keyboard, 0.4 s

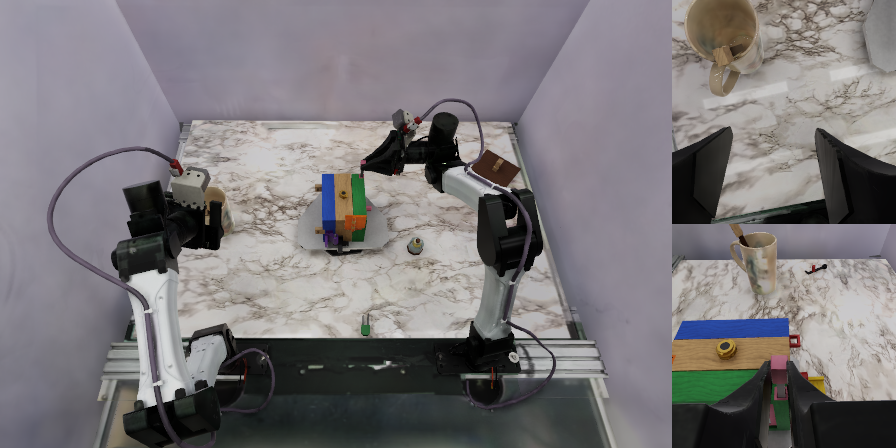R 80 738 598, -100 1 -2, -2 0 100, 12. L -280 711 395, 13 66 74, 98 1 -19, 67. Camera 951, 1 87 50, 100 -1 0

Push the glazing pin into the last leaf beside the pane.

R> f10 x12
